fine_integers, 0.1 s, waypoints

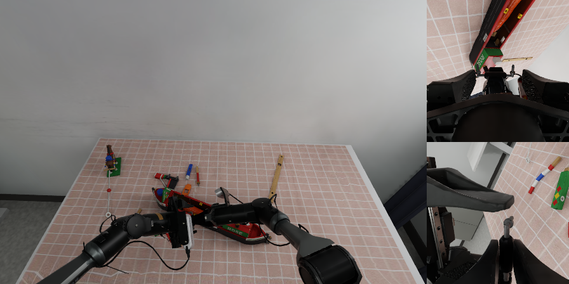R 293 39 190, -4 95 -30, 46 -25 -85, 11. L 290 47 197, 43 -59 -68, 89 17 42, 71. Camera -43 -37 890, 70 2 -71, 3 -100 0
29251,3919,19049,-18250,-4693,-2953,1130,28977,4727,19700,16290,16536,-1659,7117

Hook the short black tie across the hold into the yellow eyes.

29251,3919,19049,-18249,-4839,-3046,0,27703,7981,22126,16272,16461,-1712,7242
